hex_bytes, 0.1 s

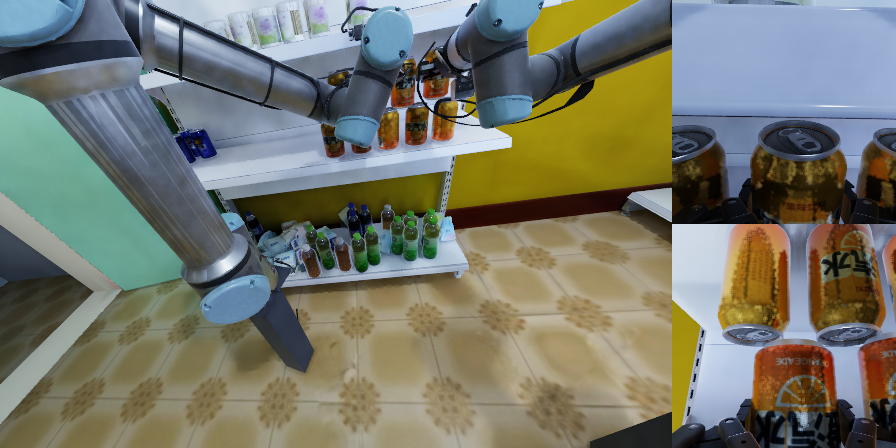R 257 104 727, 1 34 94, -100 0 2, 67. L 83 97 725, 2 31 95, 100 0 -2, 67. Camera 997, -11 61 79, 99 17 0

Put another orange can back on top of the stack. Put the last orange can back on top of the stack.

806803802800800800B1C7F6800809800800800B40
